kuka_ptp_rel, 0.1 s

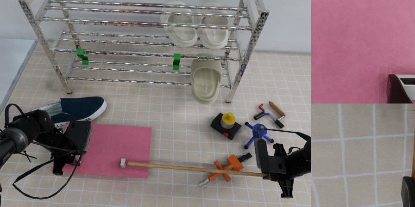R joints -10 90 -50 13 51 -107, 275 -302 60, 11 17 -98, 99 0 11, 9. L joints 5 93 -54 -15 57 104, 278 279 58, 0 -21 -98, -100 -1 0, 22. Camera 10 11 764, 58 5 -81, 8 -100 0

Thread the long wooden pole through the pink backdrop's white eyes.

R: PTP_REL {A1 -0.05, A2 -0.08, A3 -0.15, A4 0.07, A5 -0.13, A6 0.29}
R: GRIP(0.0)
L: PTP_REL {A1 0.02, A2 -0.01, A3 0.06, A4 -0.01, A5 -0.02, A6 0.03}
L: GRIP(0.0)
